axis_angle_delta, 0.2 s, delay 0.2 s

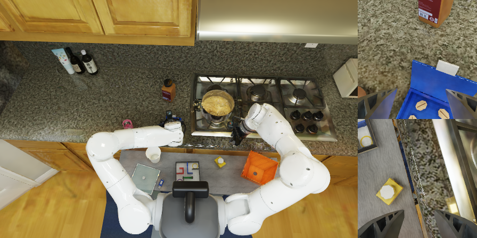R 401 -240 134, 8 25 -97, 96 -29 0, 30. L 522 110 112, 66 14 -73, 20 -98 -1, 53. Camera -99 27 1172, 51 2 -86, 2 -100 -1

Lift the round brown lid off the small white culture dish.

right position: 0.0 0.0 0.0
left position: -2.1 4.6 -1.4; rotation: -0.08 0.79 -0.60 8.3; gripper: 8.4
